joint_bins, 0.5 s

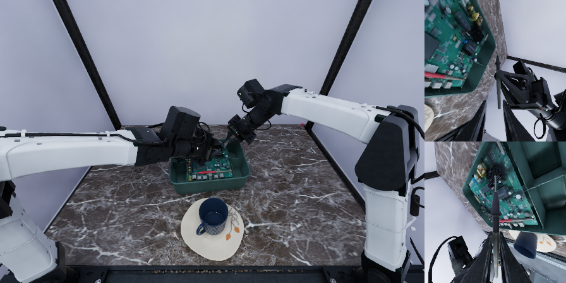R joints 38 118 112 -55 -21 72, 377 -52 183, 16 56 -81, -47 -68 -56, 11. L joints -55 100 76 -7 -4 -100, 322 -13 209, 56 -65 -51, 44 -28 85, 26. Camera -86 2 578, 76 1 -65, 0 -100 -1

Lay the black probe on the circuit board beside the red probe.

136 129 117 143 135 26 0 165 62 66 128 125 128 73
